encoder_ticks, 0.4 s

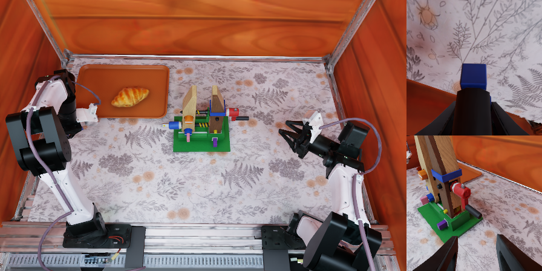R joints -23 61 33 -12 -68 -37, 288 -265 212, 65 72 -24, 75 -67 -1, 36. L joints 15 112 84 -64 -18 76, 332 452 75, -12 29 -95, -88 -47 -3, 25. Camera -146 5 957, 48 -2 -88, 0 -100 3
1785,2743,2428,1911,1271,1621,36,2213,3326,3006,1319,1842,2910,25

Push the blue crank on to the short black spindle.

1785,2743,2428,1911,1271,1621,37,2204,3226,2872,1478,2062,3039,0
